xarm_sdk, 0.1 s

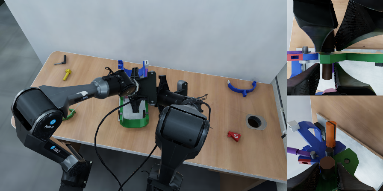R 323 -56 99, 53 64 -56, -63 -15 -76, 27. L 312 -13 105, 49 -15 -86, -86 -20 -46, 23. Camera -178 -117 807, 56 11 -82, 20 -98 1
right.set_servo_cartesian([322.8, -56.0, 99.0, -126.2, 18.7, -53.1])
right.set_gripper_position(247)
left.set_servo_cartesian([312.0, -12.5, 104.7, -151.6, -13.0, -84.0])
left.set_gripper_position(213)

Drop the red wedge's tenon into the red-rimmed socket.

right.set_servo_cartesian([322.9, -58.0, 99.9, -126.2, 18.5, -53.4])
left.set_servo_cartesian([310.8, -10.3, 103.9, -152.0, -12.4, -83.4])
left.set_gripper_position(200)
